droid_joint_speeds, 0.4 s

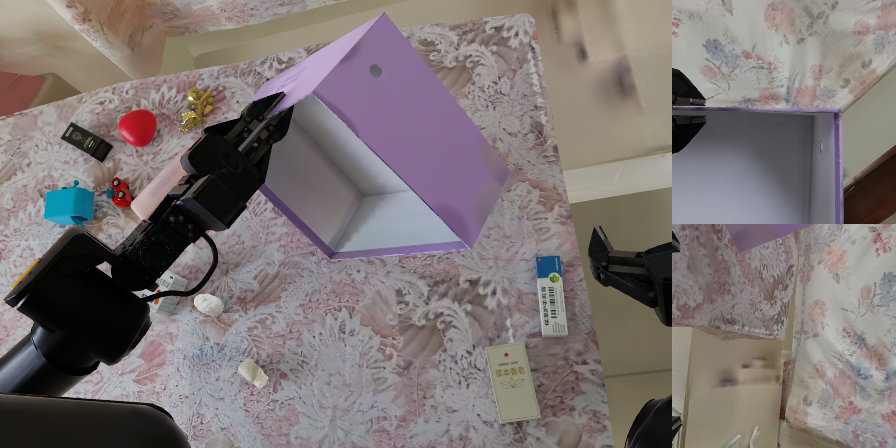R joints 22 -10 -23 -153 13 72 50, 359 -328 272, 79 21 -57, 27 -96 1, 107. L joints -8 42 -38 -132 -8 34 -1, 476 61 318, 84 -52 -16, -47 -55 -69, 7. Camera 155 -198 890, 29 28 -91, 8 -96 -27

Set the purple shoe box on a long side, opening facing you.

[0.00, 0.00, 0.00, 0.00, 0.00, 0.00, 0.00, 0.00, -0.29, -0.11, -0.67, -0.16, -0.87, 0.78, -0.06, 1.00]
